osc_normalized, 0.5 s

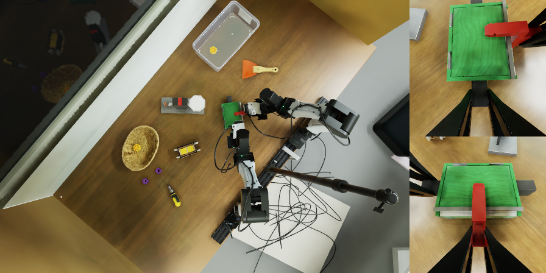R 276 -133 38, 46 51 -73, 74 -67 -1, 16. L 264 -17 37, 45 -37 -82, -68 -73 -4, 22. Camera 314 157 1424, 4 -5 -100, -77 -64 0

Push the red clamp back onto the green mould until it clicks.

[-0.011, 0.017, -0.001, 0.011, 0.002, 0.028, 1.00, 0.000, -0.003, 0.000, 0.001, 0.009, 0.003, 1.00]
